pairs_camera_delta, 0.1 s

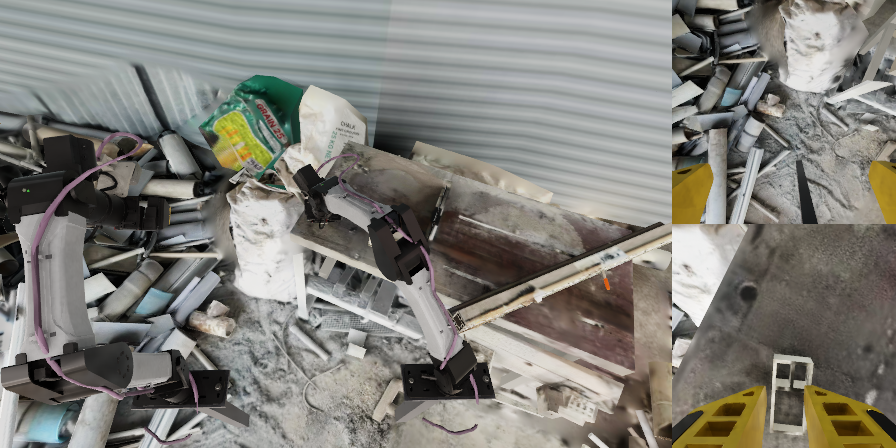R -39 -27 1091, -2 16 99, 100 -5 3, 22. L -406 -16 728, -4 9 99, 100 1 4, 94. Camera 905, 1 -56 -83

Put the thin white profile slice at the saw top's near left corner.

R: position x=-3 y=-1 z=+0 rotation rx=-3.8 ry=-1.6 rz=-1.6 grip=+37 | L: position x=+0 y=+0 z=+0 grip=+1
